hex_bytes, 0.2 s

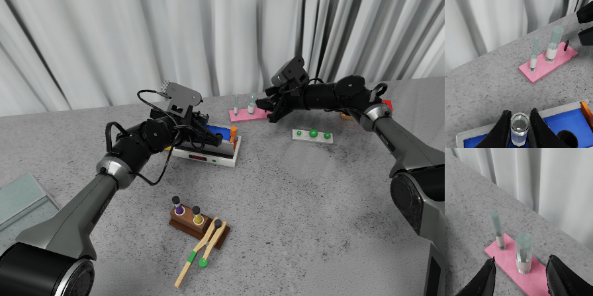R 109 566 589, -71 49 51, 58 -1 81, 37. L -49 549 502, 41 50 76, 88 0 -47, 13. Camera 657, 0 80 60, 100 0 0

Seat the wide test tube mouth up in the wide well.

7FE7FF869800800800A02800800800800800800FFF
